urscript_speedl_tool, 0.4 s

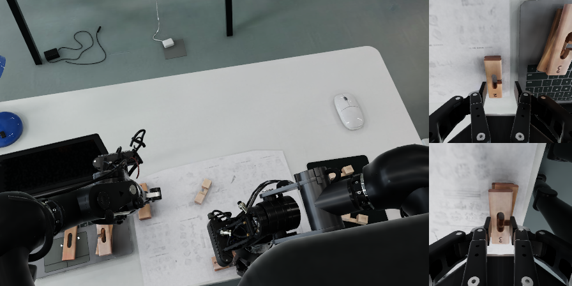R 40 924 168, -25 97 -7, 28 0 -96, 28. L -189 914 297, -4 97 25, -98 1 -18, 48. Camera 964, 0 90 44, 100 0 0

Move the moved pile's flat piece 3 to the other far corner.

speedl(in_tool([0.013, -0.027, -0.060, 0.08, 0.00, 0.33]), a=5) # right
rq_move(211) # right
speedl(in_tool([0.088, 0.274, -0.051, 0.04, -0.01, 0.17]), a=5) # left
rq_move(105) # left
